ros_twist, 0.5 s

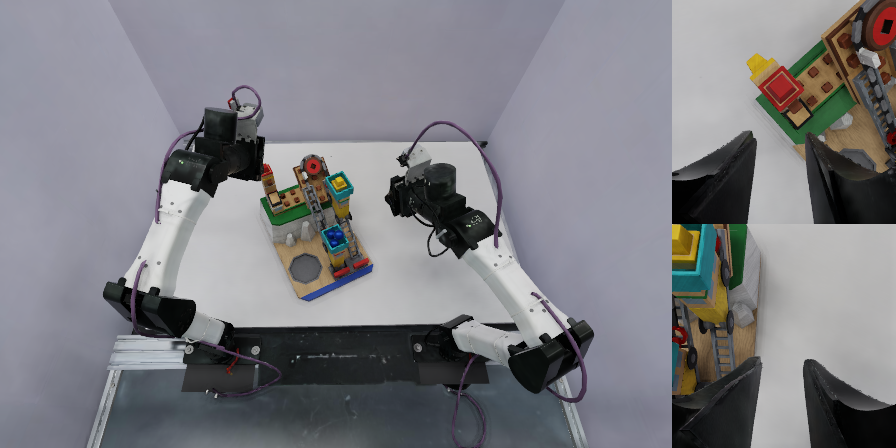R 313 -145 278, 80 41 -43, 45 -89 -1, 28. L 367 200 322, 75 -20 -63, -26 -97 0, 37. Camera -173 14 950, 51 -2 -86, -1 -100 1

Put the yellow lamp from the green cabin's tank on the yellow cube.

right_twist: {linear: {x: 0.009, y: 0.062, z: 0.083}, angular: {x: -0.08, y: 0.15, z: 0.00}}
right_gripper: {position: 0.027}
left_twist: {linear: {x: 0.000, y: 0.000, z: 0.001}, angular: {x: 0.01, y: 0.00, z: 0.00}}
left_gripper: {position: 0.035}
